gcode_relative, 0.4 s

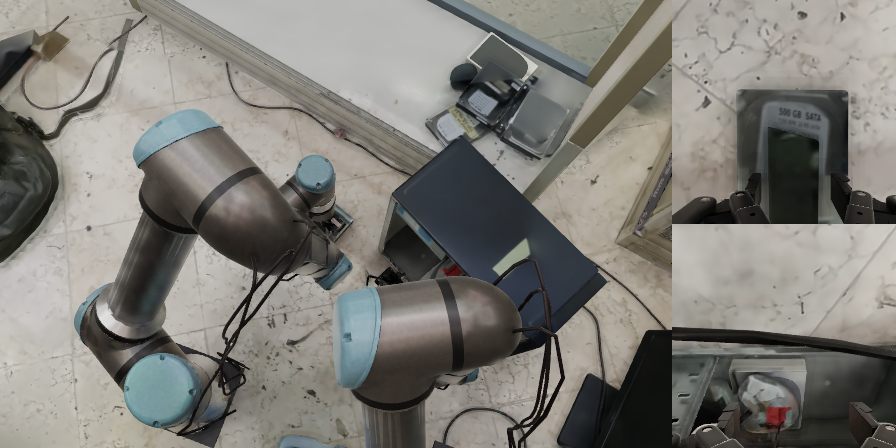R 366 -82 117, 50 -29 -82, 50 87 0, 87. L 465 185 52, 0 0 -100, 35 94 0, 60. Camera 69 1 1436, 28 10 -96, 34 -94 0

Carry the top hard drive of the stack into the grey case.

T1 G91 G1 X0.0 Y0.0 Z0.0 A0.0 B0.0 C0.0 S87.3
T2 G91 G1 X12.2 Y45.8 Z-4.9 A-19.4 B-3.2 C-1.6 S59.8
